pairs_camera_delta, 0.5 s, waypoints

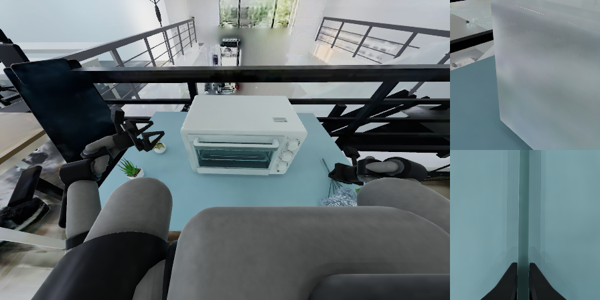R 480 115 601, -3 25 97, 96 27 -4, 7. L -268 -83 514, 70 -46 54, 71 51 -49, 90. Base. Camera 555, -1 -68 -73

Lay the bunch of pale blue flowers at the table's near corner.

R: position x=+0 y=+6 z=+3 rotation rx=-0.1 ry=+0.2 rz=-0.1 grip=+26 | L: position x=-1 y=-1 z=+0 rotation rx=+0.4 ry=-0.7 rz=+0.0 | base forward=+0 left=+0 turn_left=+0.0
